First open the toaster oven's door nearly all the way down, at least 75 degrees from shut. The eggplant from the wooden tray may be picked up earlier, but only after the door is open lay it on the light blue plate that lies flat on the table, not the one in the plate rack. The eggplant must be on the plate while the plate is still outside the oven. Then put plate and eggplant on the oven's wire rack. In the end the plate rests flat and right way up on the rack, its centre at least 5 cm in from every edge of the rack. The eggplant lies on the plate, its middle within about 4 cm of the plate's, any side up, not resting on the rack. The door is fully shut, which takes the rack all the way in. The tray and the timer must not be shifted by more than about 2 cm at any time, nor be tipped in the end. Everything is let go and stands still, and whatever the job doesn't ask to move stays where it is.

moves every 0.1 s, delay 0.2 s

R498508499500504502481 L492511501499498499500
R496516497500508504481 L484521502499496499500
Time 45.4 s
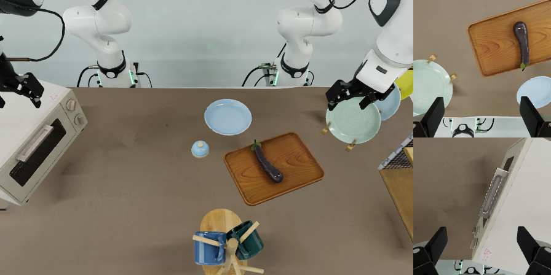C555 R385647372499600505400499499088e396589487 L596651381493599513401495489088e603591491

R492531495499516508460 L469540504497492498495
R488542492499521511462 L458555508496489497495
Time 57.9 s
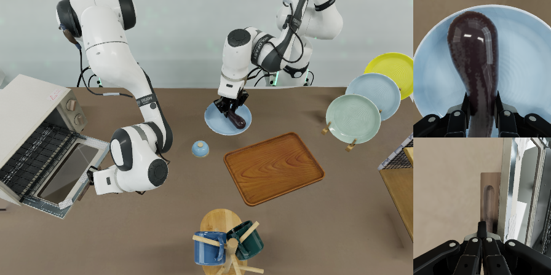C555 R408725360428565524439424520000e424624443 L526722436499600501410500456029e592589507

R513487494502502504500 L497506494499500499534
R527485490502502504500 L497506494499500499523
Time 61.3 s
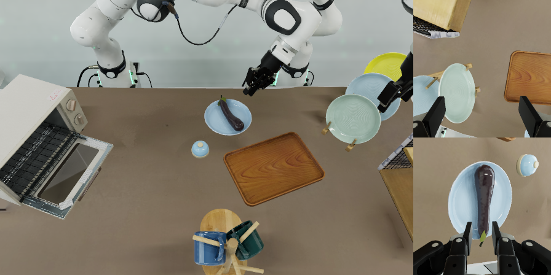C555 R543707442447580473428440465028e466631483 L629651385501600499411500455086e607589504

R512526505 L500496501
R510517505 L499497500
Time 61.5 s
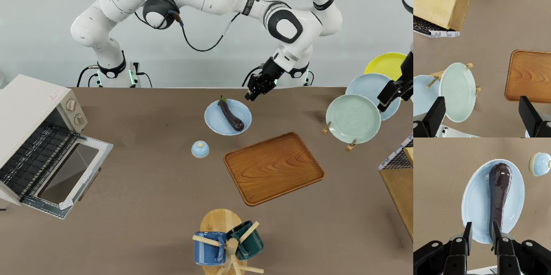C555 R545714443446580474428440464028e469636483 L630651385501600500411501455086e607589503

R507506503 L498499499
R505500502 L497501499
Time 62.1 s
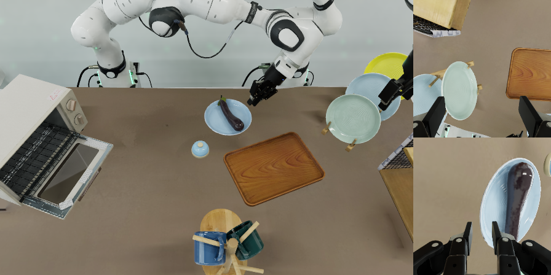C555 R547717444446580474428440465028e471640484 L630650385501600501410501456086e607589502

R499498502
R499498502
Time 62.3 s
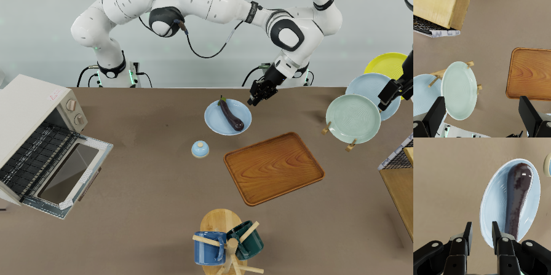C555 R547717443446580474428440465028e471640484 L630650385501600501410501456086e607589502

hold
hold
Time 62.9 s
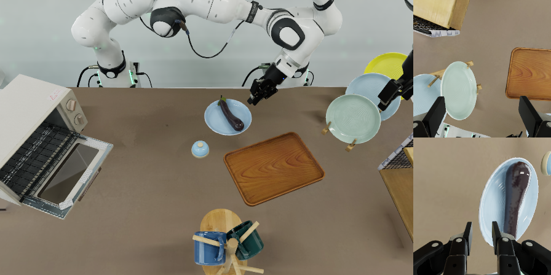C555 R547716444445579474428439465028e471641485 L629650385500600501410501456086e607589502

hold
R497506498
R494511495
R492516493
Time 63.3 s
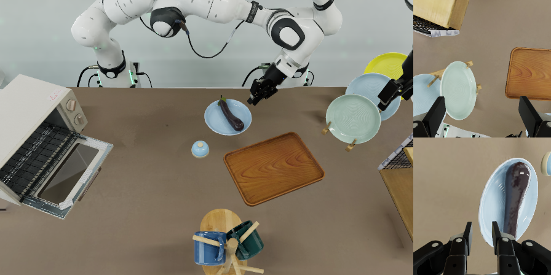C555 R547716444445579474429439465028e471641484 L629650385500600501410500456086e607589502

R490519492
R490519493
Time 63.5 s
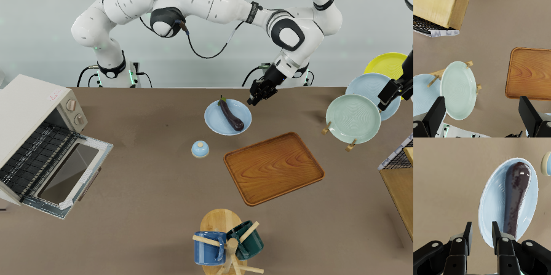C555 R546718443445579474429439465028e471641484 L629650385500600501410500456086e607589502

R489517494
R490512496
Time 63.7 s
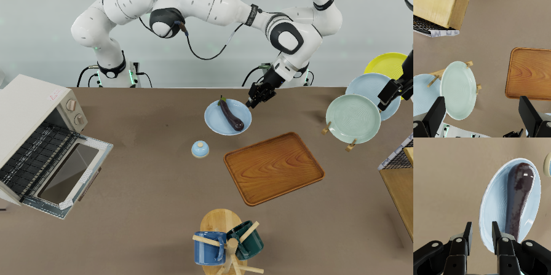C555 R545722442444579474430439465028e471641483 L629650385500600501410500456086e607589502

R490508498
R492503500
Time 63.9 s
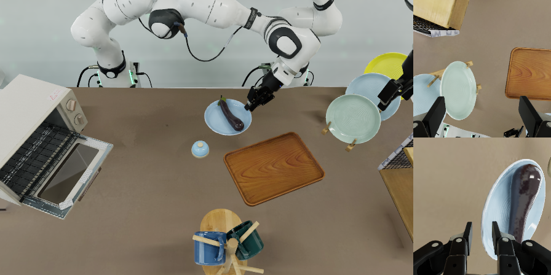C555 R544724441444579474430439464028e471641482 L629650385500600501410500456086e607589502

R494499501
R495499501499501498472
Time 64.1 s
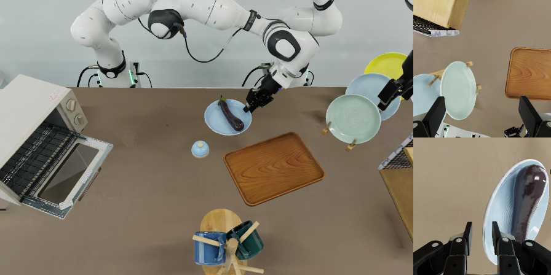C555 R544725440444579474430438464028e471641482 L629650385500600501410500456086e607589503

R496499501499501497472
R496499501499501497472
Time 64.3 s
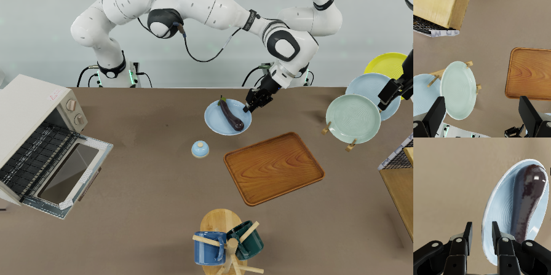C555 R543725441444579474430438464021e470640482 L629650385500600500410500456086e607589503

R496499501499501497487
R494500502
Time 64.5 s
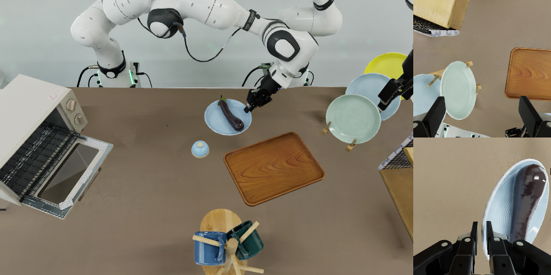C555 R544725440445579474429439464005e470639482 L629650385500600500410500456086e607589503

R492501504
R492504506
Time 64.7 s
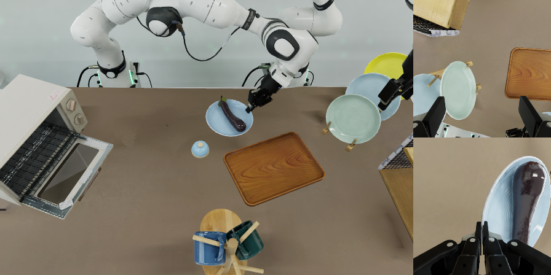C555 R544723439447580473428441465004e469637481 L629650385500600500410500456086e607589503

R495505506
R498505505
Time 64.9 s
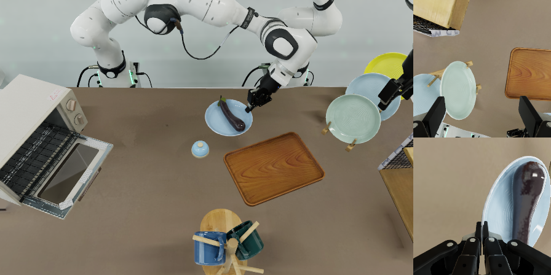C555 R542723440447580473428440465004e468635481 L629650385500600500410500456086e607589503

R500503502
R502501500
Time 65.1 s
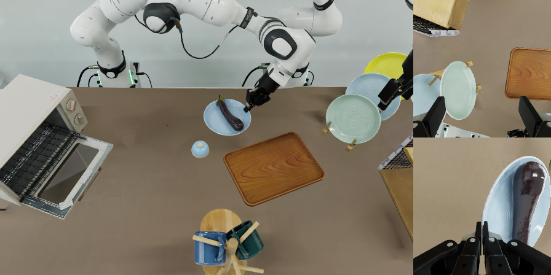C555 R542724441446580473428440465004e468635481 L629650385500600500410500456086e607589503

R502500499
R502500500
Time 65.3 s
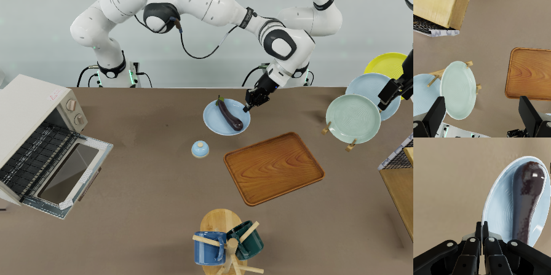C555 R542724441446580473429440465004e468635481 L629650385500600501410500456086e607589503

R503494500
R503487500
R502475500
R501464500
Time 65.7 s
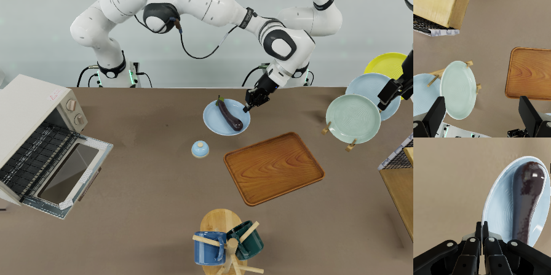C555 R542724441446580473428440465004e468635481 L629650385500600501410500456086e607589503

R499451501
R498442502
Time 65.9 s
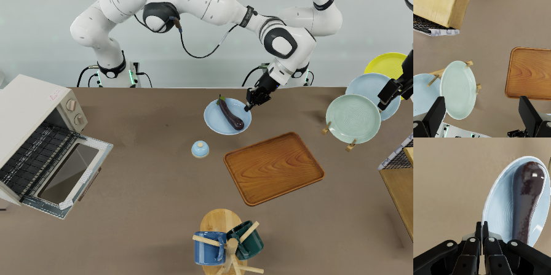C555 R543720440447581473427441466004e467634481 L629650385500600501410500456086e607589503

R498446502
R499454502501499503496
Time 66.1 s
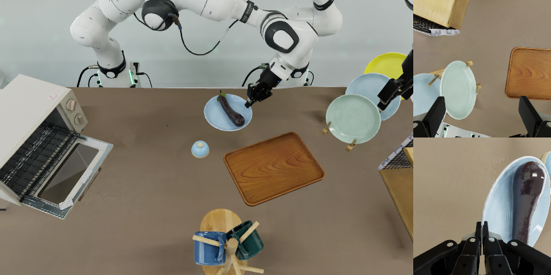C555 R543713440447581474427441466004e466632482 L629650385500600501410500456086e607589503

R499472502501498503496
R500487502501498503496
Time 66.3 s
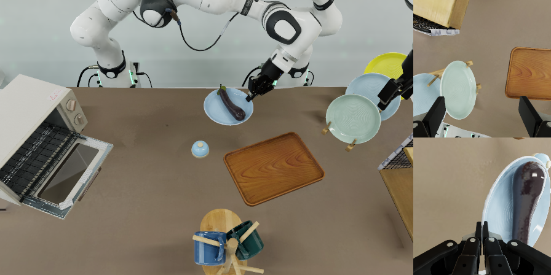C555 R542703440447581474426441466004e465629483 L629650385500600501410500456086e607589503

R500497502501498503496
R499499502501499503496
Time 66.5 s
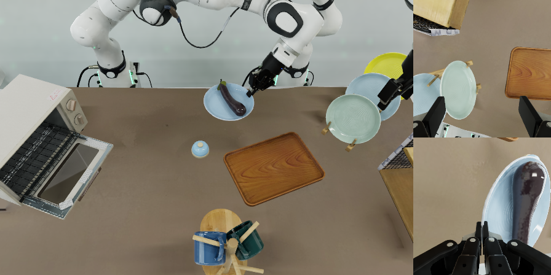C555 R543701440447581474426441466004e465629483 L629650385500600501410500456086e607589503

R499499502501499503496
R499499501501499503496
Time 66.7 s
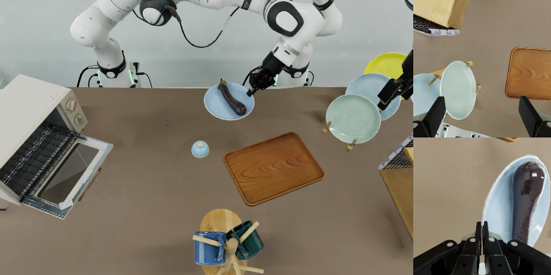C555 R542701440447581474426441466004e465629483 L629650385500600500410500456086e607589503

R501500501
R502501500
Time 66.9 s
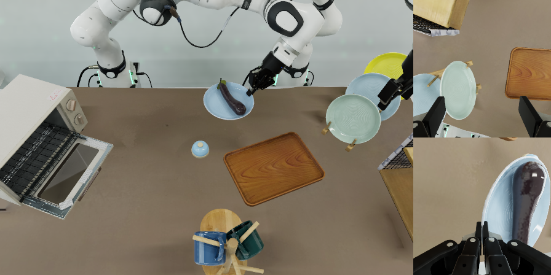C555 R542701441446580475428440465004e466630483 L629650385500600500410500456086e607589503

R502502499
R501501499
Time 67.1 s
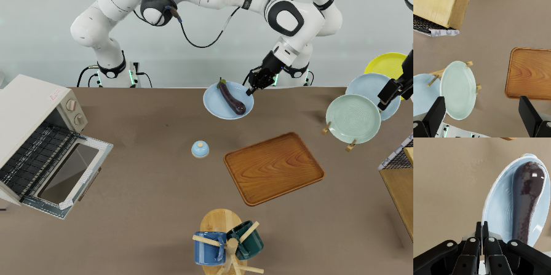C555 R542701441446580474428440465004e466630483 L629650385500600500410500456086e607589503

hold
hold
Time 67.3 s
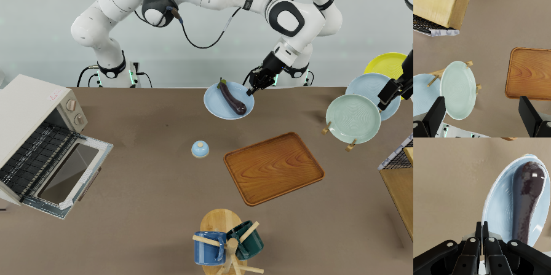C555 R542702441445580474428440465004e467631484 L629650385500600500410500456086e607589503

hold
hold
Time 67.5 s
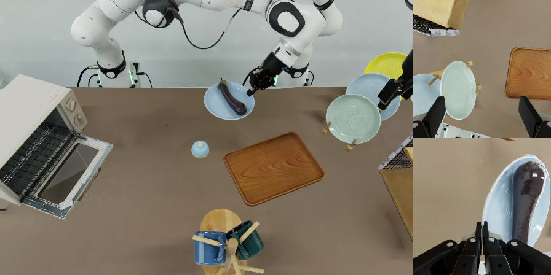C555 R542701441445580474428440465004e467632484 L629650385500600500410500456086e607589503

hold
hold
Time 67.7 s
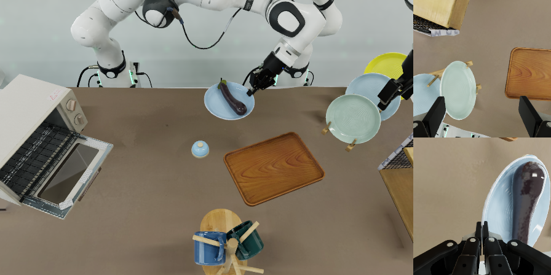C555 R542701441445580474428440465004e467632484 L629650385500600500410500456086e607589503

R493500496
R488500491500502500496
R477500483500504500496
R467499476500506500496
R455499468500508499496
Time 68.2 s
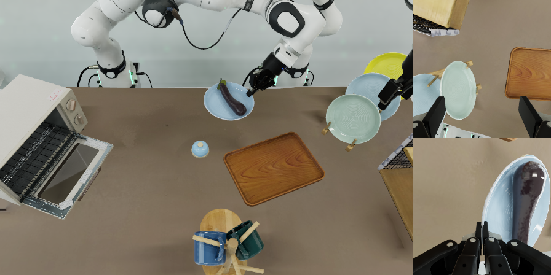C555 R540702438444579476428439466004e466631482 L629650385500600500410500456086e607589503

R448499464499510498496
R439499460499511498496
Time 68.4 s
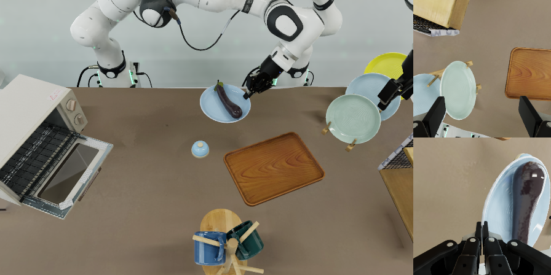C555 R536702434443579478428439468004e464629480 L629650385500600500410500456086e607589503

R434499459498513498496
R431499459498513498496
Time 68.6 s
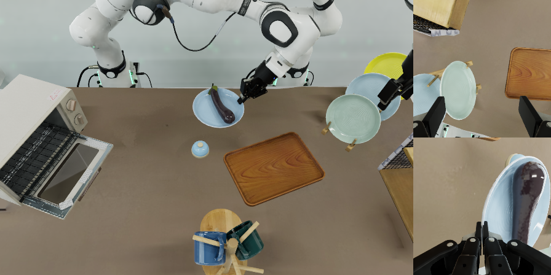C555 R529701427442579481426439471004e460624477 L629650385500600500410500456086e607589503

R431500460498513498496
R432501461498513498496
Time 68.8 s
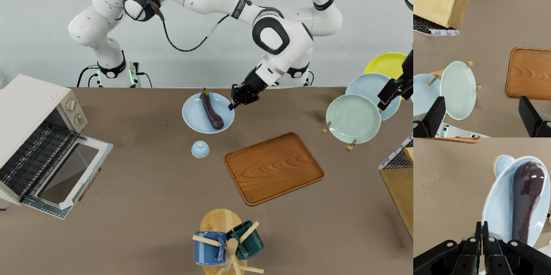C555 R517701417441579486424439478004e454619474 L629650385500600500410500456086e607589503

R433502462498513498496
R434502462498513498496
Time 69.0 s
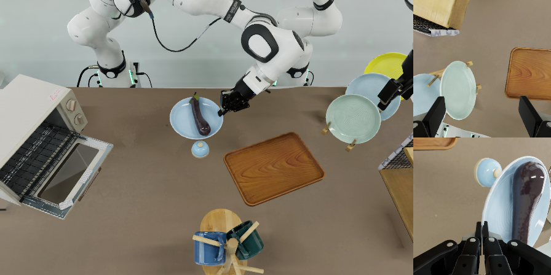C555 R510701412440579489423439482004e450616472 L629650385500600500410500456086e607589503

R435502462498512498496
R435502462498512498496
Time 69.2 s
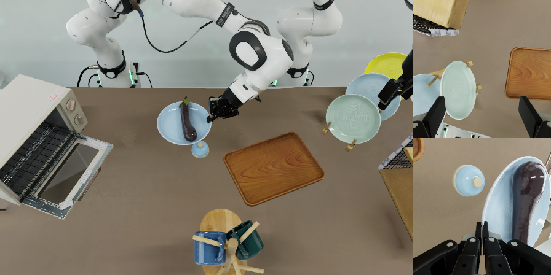C555 R500701405439579493422439488004e446613470 L629650385500600500410500456086e607589503

R436502462499511498496
R437502462499511498496
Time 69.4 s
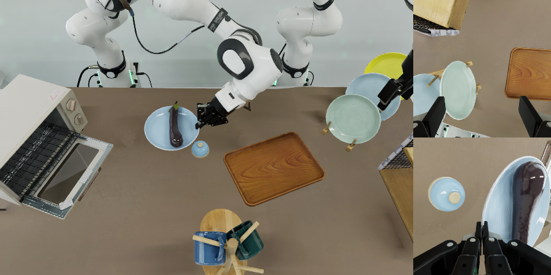C555 R488701396438579498421438495004e441611467 L629650385500600500410500456086e607589503

R438502461499511498496
R438502461499511498496
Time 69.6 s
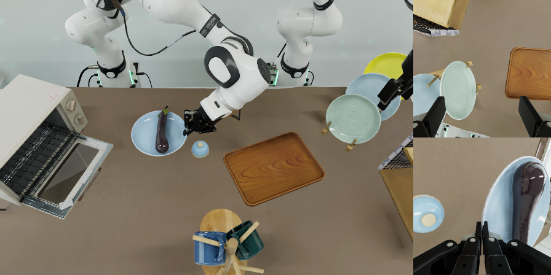C555 R480701390438579501421438499004e439611465 L629650385500600500410500456086e607589503

R439503461499510498496
R440503460499510498496
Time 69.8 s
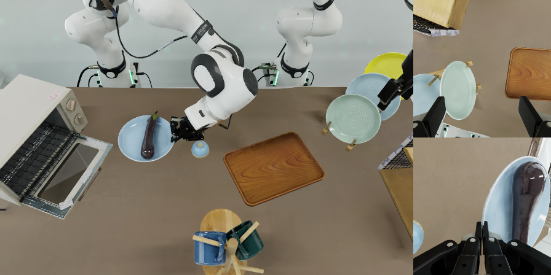C555 R471701383438579504422438505004e436610463 L629650385500600500410500456086e607589503

R441503460499510498496
R442503458499511498496
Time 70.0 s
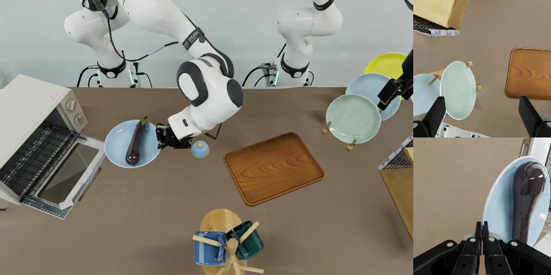C555 R461700377439579508422438509004e433610461 L629650385500600500410500456086e607589503

R443504456499511498496
R447506456499511498496
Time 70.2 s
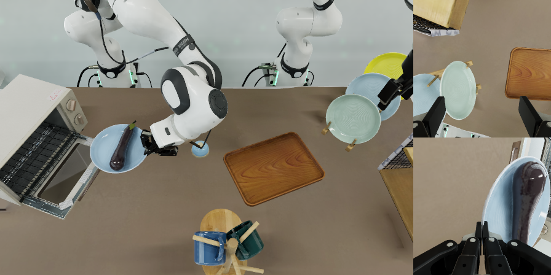C555 R450700371439579512423438514004e431611458 L629650385500600500410500456086e607589503

R449507457500511498496
R450508467500509499496
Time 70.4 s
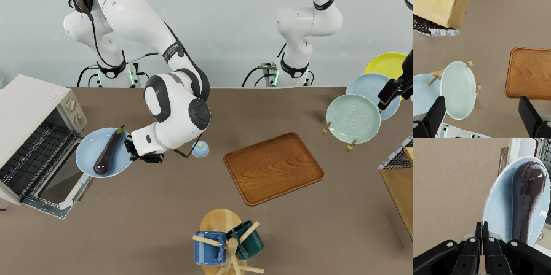C555 R439699364441579516423439520004e428612454 L629650385500600500410500456086e607589503

R449507476500507499496
R445506491500504500496
